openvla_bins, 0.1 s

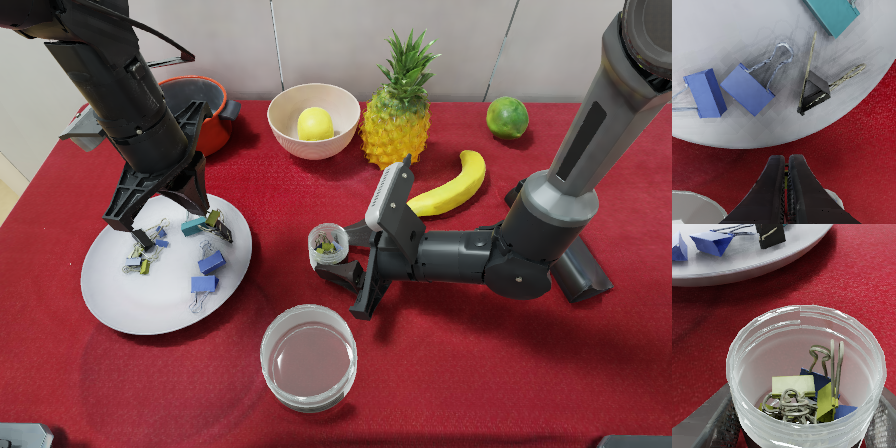R -4 39 507, -84 1 55, 35 -75 56, 51. L -161 -23 440, 14 59 79, 28 -79 54, 1. Camera 458, -1 -59 -81

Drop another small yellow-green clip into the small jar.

128 128 128 128 128 128 120 140 129 129 129 134 128 0
